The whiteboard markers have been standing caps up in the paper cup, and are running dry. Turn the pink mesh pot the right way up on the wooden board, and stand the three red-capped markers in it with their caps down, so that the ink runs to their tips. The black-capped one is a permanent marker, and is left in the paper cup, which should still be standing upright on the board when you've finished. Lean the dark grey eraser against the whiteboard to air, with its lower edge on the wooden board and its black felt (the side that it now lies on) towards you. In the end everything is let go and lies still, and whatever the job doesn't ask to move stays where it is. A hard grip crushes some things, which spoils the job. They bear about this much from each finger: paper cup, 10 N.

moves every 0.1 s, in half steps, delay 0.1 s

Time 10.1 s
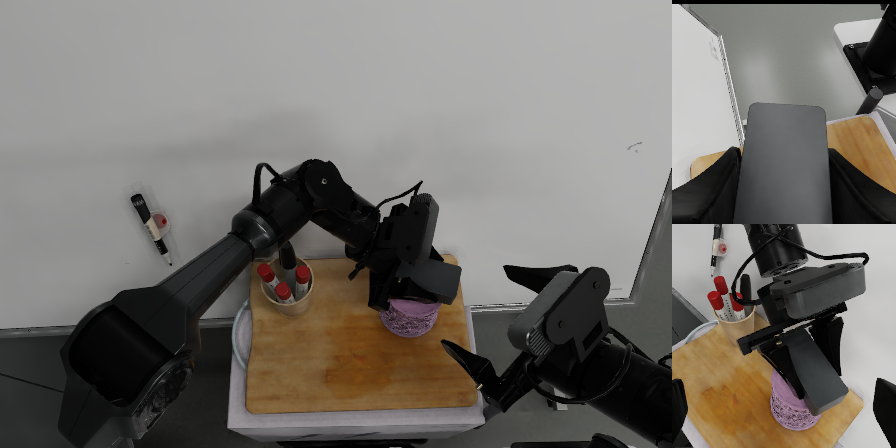C565 R534636289446556563573494568100 L531670308576562480475499403045

R487516533539488486476 L489448504503482500493
R485516538544486483487 L481438507500468500504
R484512536548484481500 L474440509499460502500
R484510534550484480500 L469450510496454502500
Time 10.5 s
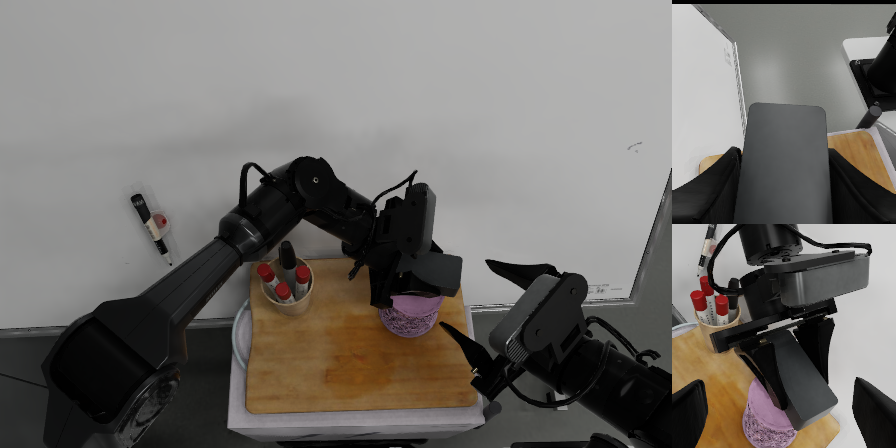C565 R533638294446548569568477569077 L530663309578561488486498401045

R484508531551484481500 L468458515494450500500
R485506526551482481500 L469464518494450498500
R483504522551482481500 L467464519495450496500
R483500520551480478500 L467464522495450493500
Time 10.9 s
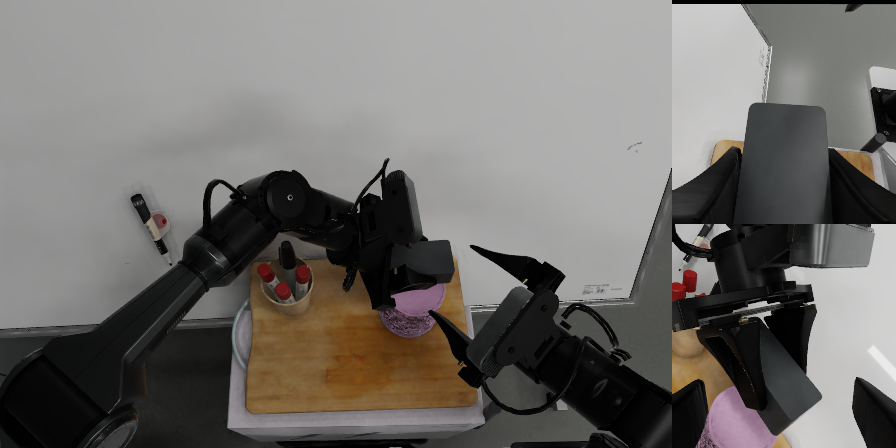C565 R530641299444536574558454567077 L525656309579561505512493401045

R484500518550482480500 L468464525494448492500
R484498515550480480500 L468466525494448489500
R484498510548480481500 L469468526495448488500
R485494505547480480500 L468468528495450485500
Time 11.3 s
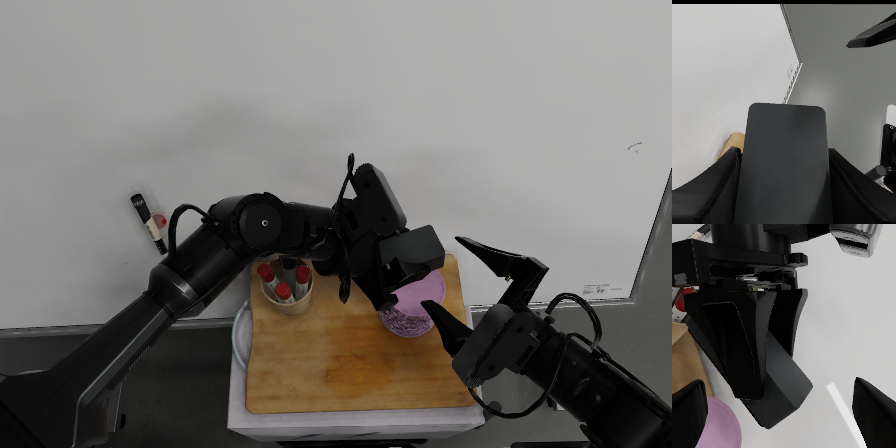C565 R527641302440523576546432557077 L521650310578558522537485408045

R485494502547480480500 L468468530495450482500
R483492498546478481500 L469466532497450479500
R483492495544478480500 L471468533497452479500
R482490490543476482500 L470468535497452476500
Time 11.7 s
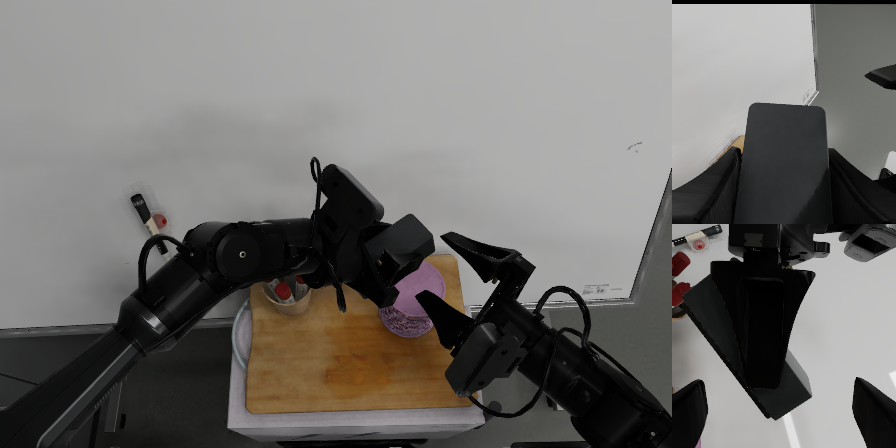C565 R524640303433512573531415542077 L517645311577553537556472422045

R485488487543476482500 L470468535498454475500
R486488482541474483500 L470468535498454472500
R487488481539474483500 L471468536499456470500
R487486478537474485500 L471468536499458470500
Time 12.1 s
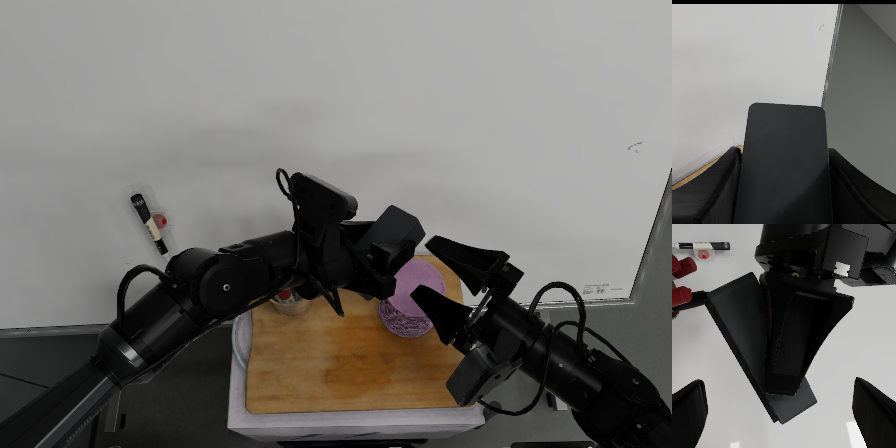C565 R521637301424503564516404523077 L514642312574546550567457440045

R489486477536476484500 L471466536501460469500
R492486479530480487500 L472466534501462466500
R495484485526484491500 L474466533502462464500
R500482494517490496500 L474468533503464463500
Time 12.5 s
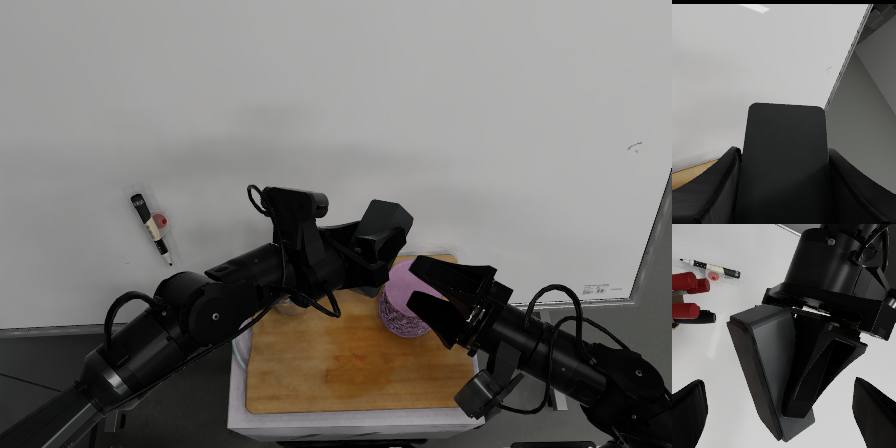C565 R517636296414500550502400505077 L511639313570538560568440459045

R504484501510498501500 L475466531500466460500
R508488509505504504500 L476468530503468460500
R509490514500508506500 L478466528502470459500
R510490516498510506500 L479468527501472456500
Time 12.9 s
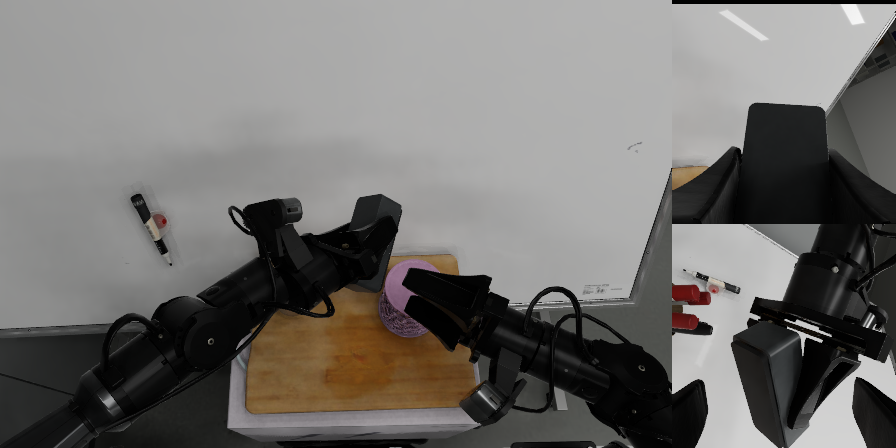C565 R516635294410500544498400497077 L508638314567530568559423476045

R511490518496510507500 L480468525503476457500
R511490518496510507500 L484468521506480457500
R511492515496510507500 L487468518509482457500
R508494512498508506500 L490466515509486457500
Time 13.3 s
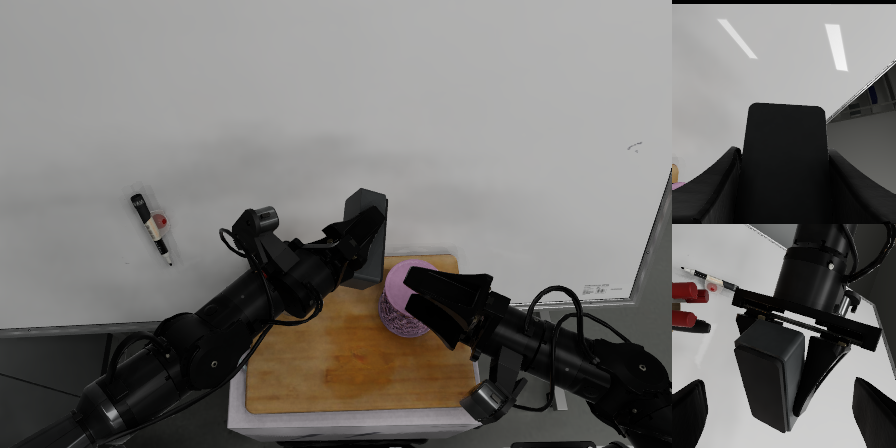C565 R516634295411499545499400497077 L505638316563523574541409494045

R506498508497506503500 L492466512508488454500
R505500504 L495466509508492454500
L499470504510494455500
L503472503513496464500
